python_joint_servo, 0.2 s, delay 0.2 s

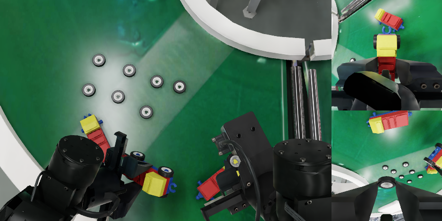R joints 21 102 93 -49 -9 -16, 412 -70 193, 41 34 -85, -63 78 1, 27. L joints -17 95 58 -19 24 -105, 365 71 95, 38 -52 -76, -89 2 -46, 31. Camera 328 19 750, 24 6 -97, 24 -97 0
right.servo_j([0.374, 1.773, 1.616, -0.862, -0.165, -0.281])
right.gripper.move(0.027)
left.servo_j([-0.290, 1.653, 1.009, -0.331, 0.420, -1.829])
left.gripper.move(0.031)

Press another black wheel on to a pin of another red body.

right.servo_j([0.376, 1.759, 1.627, -0.838, -0.179, -0.281])
right.gripper.move(0.014)
left.servo_j([-0.401, 1.811, 1.249, -0.736, 0.225, -1.972])
left.gripper.move(0.016)
